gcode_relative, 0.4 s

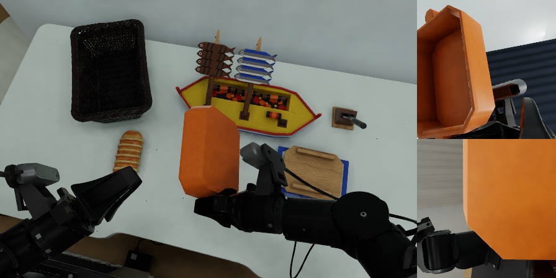R 201 7 300, -4 83 -55, 12 -54 -83, 20. L 196 111 405, 76 -65 3, -15 -13 98, 36. Camera 116 -16 823, 36 8 -93, 23 -97 0

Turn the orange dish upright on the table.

T1 G91 G1 X-8.0 Y3.9 Z37.5 A8.4 B2.5 C-1.6 S0.0
T2 G91 G1 X0.6 Y-6.7 Z-1.0 A-10.8 B3.5 C0.9 S35.9
